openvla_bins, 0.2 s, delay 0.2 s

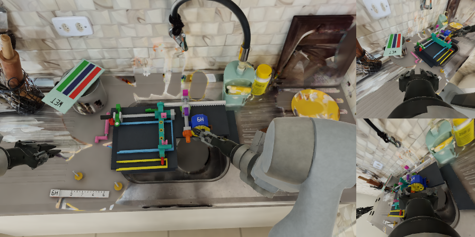R 79 46 939, -55 -33 76, 71 29 64, 80. L -376 93 849, 37 -5 93, 80 53 -29, 22. Camera 952, 0 -48 -88

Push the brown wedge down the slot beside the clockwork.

130 129 125 128 128 128 200 128 128 128 128 128 128 54
